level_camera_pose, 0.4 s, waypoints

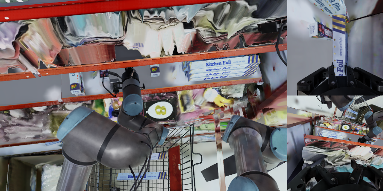R 378 683 483, -22 85 48, -94 -7 -32, 87. L -70 1151 604, -10 47 88, -6 -88 47, 34. Camera 1226, 0 94 35, 100 0 0
R594671371478585548406493468087 L482788401490547588494412547034

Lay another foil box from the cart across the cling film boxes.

R594671371477585548406493468087 L482790401490547588494412547000
